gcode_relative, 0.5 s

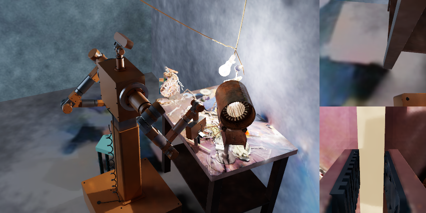R 386 -249 27, 4 -14 -99, -94 -33 1, 15. L 264 389 -83, 76 0 -65, 0 -100 0, 88. Base. Camera -623 -1557 1426, 40 72 -56, 87 -49 0

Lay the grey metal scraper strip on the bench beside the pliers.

T1 G91 G1 X-1.8 Y-2.8 Z-10.2 A0.0 B-0.2 C0.2 S26.0
